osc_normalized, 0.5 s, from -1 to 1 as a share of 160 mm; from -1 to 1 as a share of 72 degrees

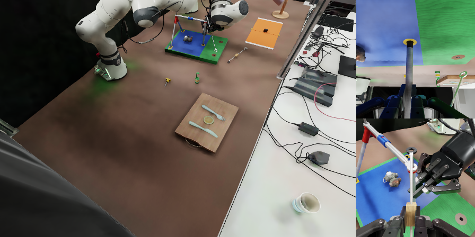R 445 -11 177, -61 39 -69, 52 86 3, 15. L 383 33 122, 2 -86 -51, 100 2 0, 12. Camera 880 -1118 845, -31 47 -83, 85 52 -2

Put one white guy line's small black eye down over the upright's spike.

[0.000, 0.000, -0.096, 0.000, 0.002, 0.000, 0.99, 0.000, 0.000, 0.000, 0.000, 0.000, 0.000, 1.00]
